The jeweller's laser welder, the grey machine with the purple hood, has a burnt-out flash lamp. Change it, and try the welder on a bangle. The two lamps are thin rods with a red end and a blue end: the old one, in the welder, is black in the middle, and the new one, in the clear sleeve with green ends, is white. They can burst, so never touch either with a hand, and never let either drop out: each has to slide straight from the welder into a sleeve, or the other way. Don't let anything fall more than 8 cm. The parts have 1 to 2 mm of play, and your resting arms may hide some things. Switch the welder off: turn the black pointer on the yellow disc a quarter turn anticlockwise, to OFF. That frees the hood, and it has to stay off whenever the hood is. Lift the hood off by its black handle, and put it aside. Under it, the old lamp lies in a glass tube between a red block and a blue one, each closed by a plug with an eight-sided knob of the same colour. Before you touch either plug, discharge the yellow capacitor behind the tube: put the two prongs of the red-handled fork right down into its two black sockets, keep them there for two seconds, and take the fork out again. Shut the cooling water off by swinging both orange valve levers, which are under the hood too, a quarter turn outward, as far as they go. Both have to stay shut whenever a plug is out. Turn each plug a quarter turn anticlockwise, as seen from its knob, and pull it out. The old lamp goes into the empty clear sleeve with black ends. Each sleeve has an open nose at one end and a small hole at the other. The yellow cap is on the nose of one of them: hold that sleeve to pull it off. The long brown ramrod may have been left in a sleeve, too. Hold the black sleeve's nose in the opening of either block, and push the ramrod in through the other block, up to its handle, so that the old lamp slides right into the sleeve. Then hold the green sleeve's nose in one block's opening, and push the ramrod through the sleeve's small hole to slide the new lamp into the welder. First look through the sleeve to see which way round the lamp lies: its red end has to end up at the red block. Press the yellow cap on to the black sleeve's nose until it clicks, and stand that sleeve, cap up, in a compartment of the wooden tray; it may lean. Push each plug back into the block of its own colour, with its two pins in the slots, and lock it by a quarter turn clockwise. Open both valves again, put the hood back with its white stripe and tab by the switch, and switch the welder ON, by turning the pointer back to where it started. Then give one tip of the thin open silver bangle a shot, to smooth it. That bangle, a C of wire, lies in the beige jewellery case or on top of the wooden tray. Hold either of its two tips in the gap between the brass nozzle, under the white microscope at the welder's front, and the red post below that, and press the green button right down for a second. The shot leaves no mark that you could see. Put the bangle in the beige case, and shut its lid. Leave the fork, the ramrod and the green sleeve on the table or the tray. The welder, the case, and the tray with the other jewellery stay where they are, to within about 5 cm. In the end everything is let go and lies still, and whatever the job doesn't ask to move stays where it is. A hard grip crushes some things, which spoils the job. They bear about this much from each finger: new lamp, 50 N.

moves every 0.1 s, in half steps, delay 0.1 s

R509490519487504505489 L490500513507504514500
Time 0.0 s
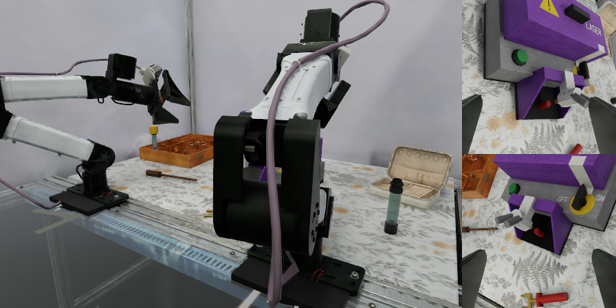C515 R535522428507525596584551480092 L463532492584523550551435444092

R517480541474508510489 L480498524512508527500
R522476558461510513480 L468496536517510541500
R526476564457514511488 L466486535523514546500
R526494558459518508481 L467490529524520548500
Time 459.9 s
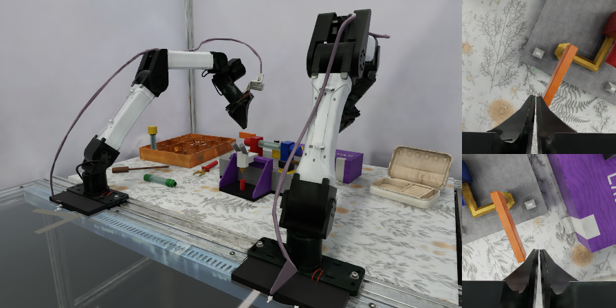C515 R573549482469574559588499547003 L513551530563576485473503404003

R495498496 L495480511493488497500
R496498498 L495480511493488497500
R498498499 L495482511493488497500
R498496499 L495482511493488497500
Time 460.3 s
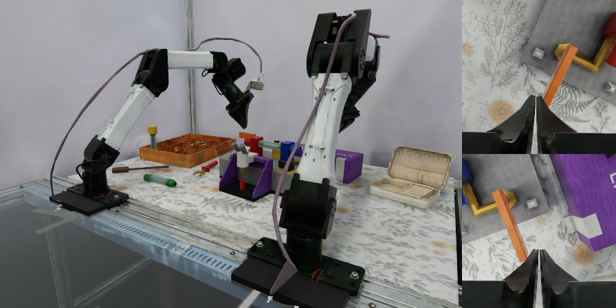C515 R573549481469575559588500547003 L513551530563576485473503404003

R498496499 L495482511493488497500
R498496499 L495482511493488497500
R497496501 L496480514493488497500
R497496501 L497482512495490496500
R497496501 L499482508497494497500
L502490501
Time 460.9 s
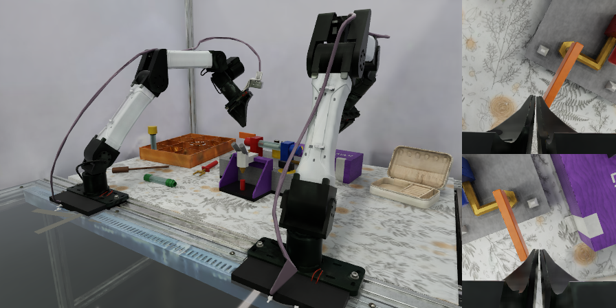C515 R573549481468575558588500547003 L513550532563576486477502403003

L503490499
R497496501 L503490499
L503490499
L503490499
L503492499
L503494499
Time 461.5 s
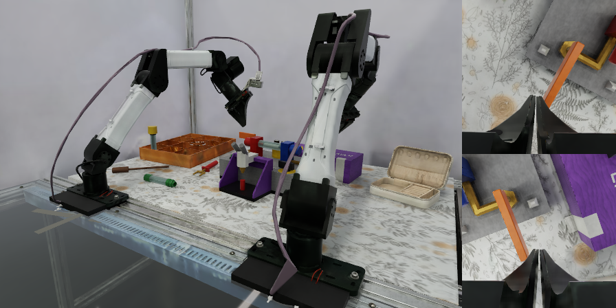C515 R573549481468575558588500547003 L513550532564576486477502403003

L503494499
L503494499
L503494499
L503494499
L503494499
L501496498
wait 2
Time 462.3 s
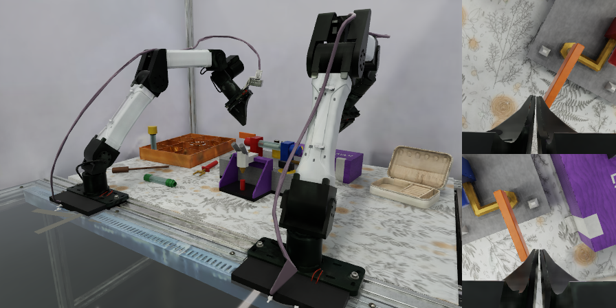C515 R573549481468574559588500547003 L513549532564576487478502403003

hold
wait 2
R498516505 L505514498
R495530511 L512530497
R493544516 L517544497
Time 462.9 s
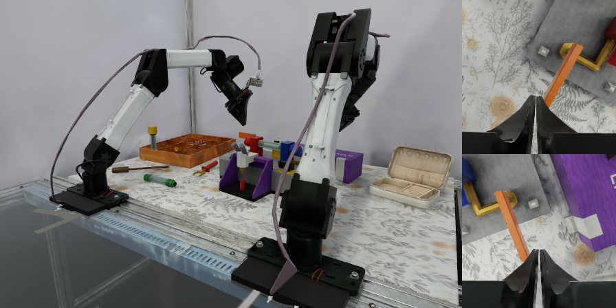C515 R573549481468574559588500547003 L513549532564575486478501402003

R490554522 L521556496
R490554526 L526552496
R494554528 L529548498503500497500
R497546521501506498500 L527536494503498497500
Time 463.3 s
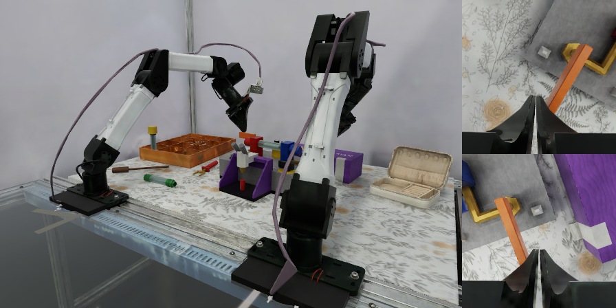C515 R571554483467574559587500548003 L513556532564576486479499402003

R501540513498508499500 L521528492
R498534504498514499500 L511518490503496499500
R497522497498518499500 L501512487503492499500
R494520489496522498500 L495506482502490501500
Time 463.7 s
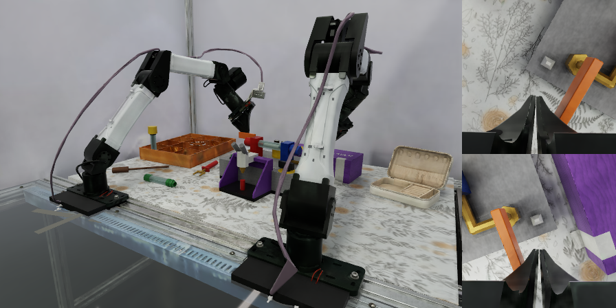C515 R570558484468573561588500547003 L516560532565575487481499402003

R494514484495524498500 L490494478504488502500
R495514487495526498500 L496470480508488497500
R497516488494526499500 L499456482511488494500
R500516491494528499500 L503454484512488492500
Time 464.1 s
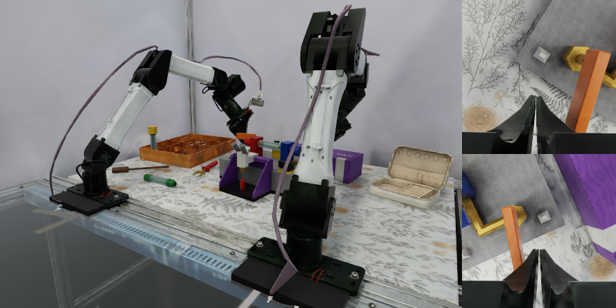C515 R568558482473572564592500540003 L513566531563577487487495401003

R500518491494528499500 L505458485512488492500
R500518491492534499500 L504464486511488494500
R497518488492540499500 L504468486511488496500
R497518488494544499500 L502468486509486495500
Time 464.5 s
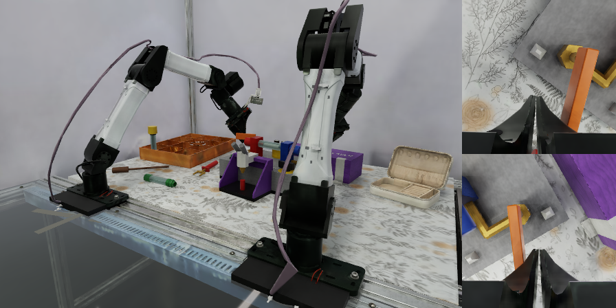C515 R567558481479572566595500530003 L512564530564576492492496400003

R497518488494548499500 L502468486509484495500
R498516490496552500500 L499468482509480495500
R499516493496556498500 L499468482509476495500
R498516495496562498500 L499468482511474494500
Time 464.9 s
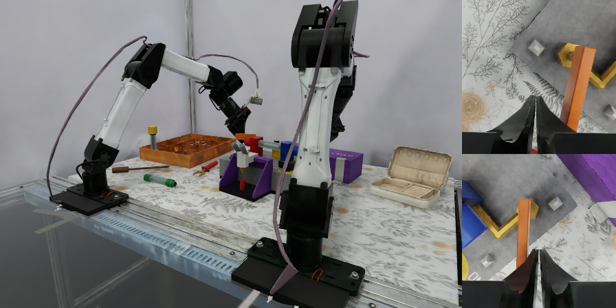C515 R564558478491573567599501513003 L511564528564577497500496400003

R497514497496564498500 L501466483511472494500
R498512499498568499500 L503466484511468494500
R496512500498568499500 L504466486510464493500
R492512503500570500500 L503466484510460493500
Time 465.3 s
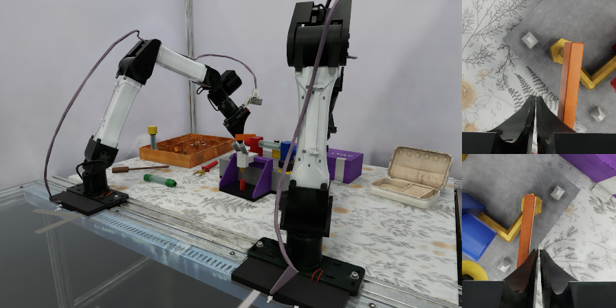C515 R561559477507575566599501488003 L510564525563578505513496401003

R491512505500570500500 L504466482510456492500
R490512508501570498500 L505466480512452492500
R489510510501570498500 L506466481512448492500
R497512507501556498500 L510466483510446492500
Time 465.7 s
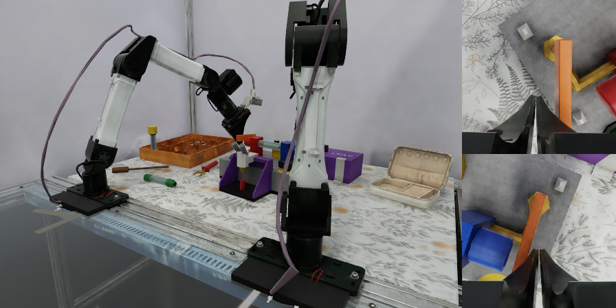C515 R557559478524575561593501462003 L509564522559579517531497405003

R505510509501540498500 L511466485510448492500
R508510512501524498500 L509466489511454490500
R507512514501516498500 L510466492511460490500
R506512516500510496500 L510466493513462491500
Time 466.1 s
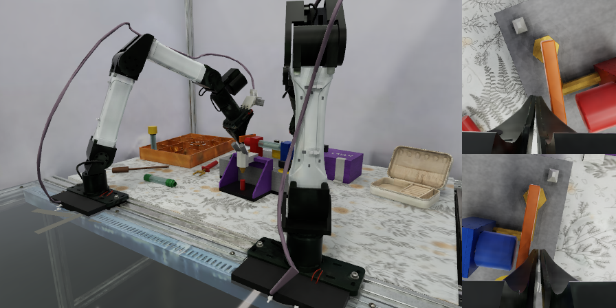C515 R556558477533575557585502448003 L511564518553579529550498413003

R506512516500508496500 L510466492513464491500
R506512516500508496500 L511466490513466491500
R506512516500508496500 L510466493511476490500
R506512516500508496500 L509466495509484491500
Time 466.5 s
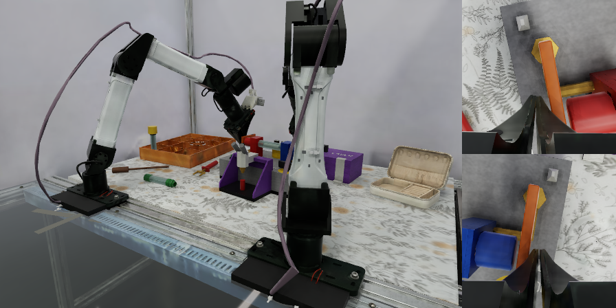C515 R556558477534575557585502447003 L511564517548579539563500422002

R506512516500508496500 L510466493509492491500
R506512516500506496500 L511466494509496491500
R506510516500506496500 L512466492509498491500
R504506515 L512466492509498491500
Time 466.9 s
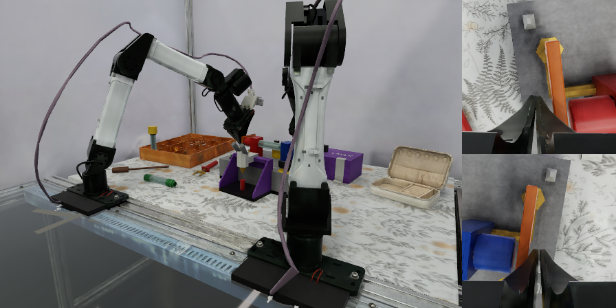C515 R557559477535576556584501446003 L511564517546579541566500425002

R504504515 L512466492510500492500
R504504515 L512466492510500492500
R504504515 L512466492510500492500
R504504515 L512466492510500492500
R504504515 L512466492510500492500
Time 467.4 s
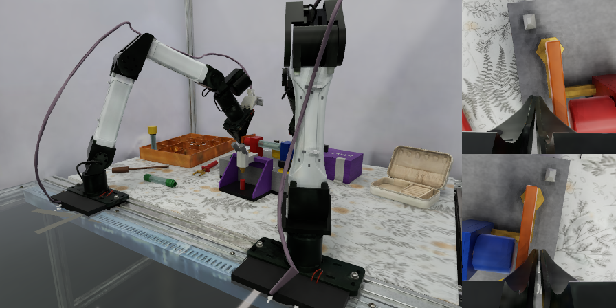C515 R557559477535575555584501446003 L511564517546579541566500425002

R503504512 L512466492510500492500
R501502512 L512466492510500492500
R500498509 L512466492509500491500
R498498510 L512466492509500491500
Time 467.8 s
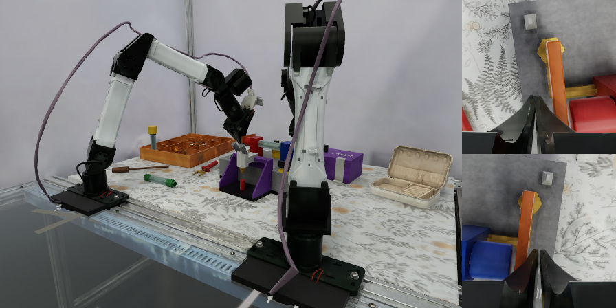C515 R558560478537576554583499444003 L511564517545578542567501426002

R498498510 L512470492506502492500
R499498508 L511478496506502492500
R498498510 L510484498503502493500
R499498508 L511484496503502493500
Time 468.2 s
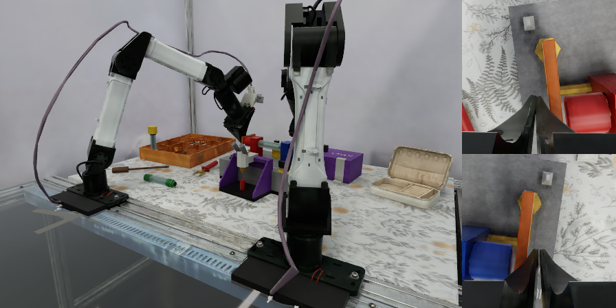C515 R558560478537576554583499444003 L511562517546577544567502426002

R499496508 L510484498503502493500
R498496510 L510484498503502493500
R498498510 L510484498503502493500
R499498508 L511484496503502493500
R499498508 L510484498503502493500
R498498510 L510484498503502493500
R499496508 L510486498502502495500
R499496508 L508486497502502495500
R498498510 L508488497502502495500
R498498510 L508486497502502495500
R498496510 L508488497502502495500
R499498508 L508486497502502495500
R499498508 L508488497502502495500
R499498508 L508488497502502495500
R499498508 L508486497502502495500
R499498508 L508486497502502495500
R498476495 L495466496502502495500
R499456482 L482442492502502495500
R501432474504498500505 L467422490502502495500
R505412465507500499505 L454412490
